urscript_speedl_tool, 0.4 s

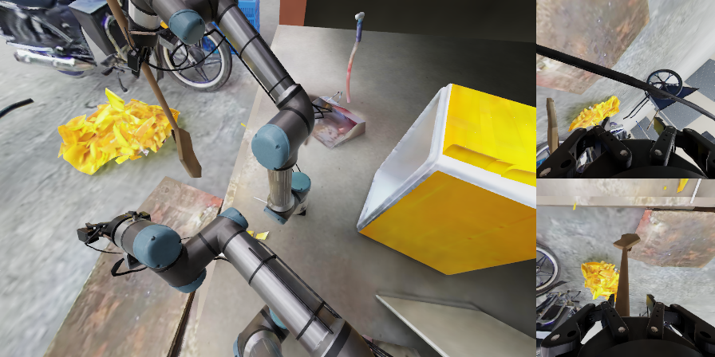R -431 388 691, -54 83 11, -14 4 -99, 68. L -451 558 209, -80 49 35, -60 -58 -56, 87. Camera 1239, 0 85 53, 100 0 0

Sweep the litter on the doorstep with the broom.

speedl(in_tool([-0.007, 0.016, -0.042, -0.02, -0.03, 0.39]), a=5) # right
rq_move(174) # right
speedl(in_tool([-0.031, -0.010, 0.016, -0.04, -0.09, 0.12]), a=5) # left
rq_move(1) # left
